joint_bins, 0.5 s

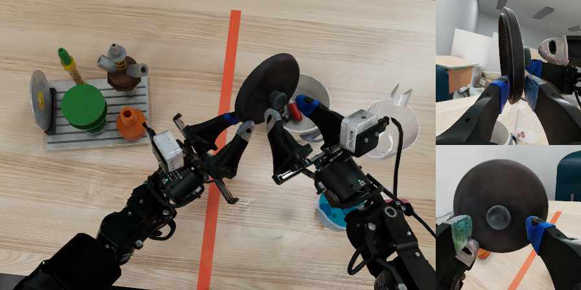R joints 3 43 -31 91 57 21 12, 340 -89 233, 76 65 0, 60 -70 -39, 51. L joints -14 -5 38 47 -11 -27 -60, 326 -39 206, 63 -64 43, -77 -60 23, 14. Camera 58 -32 897, 31 4 -95, 12 -99 0

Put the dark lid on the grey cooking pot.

132 124 127 127 130 125 124 26 125 126 138 126 118 131 126 0
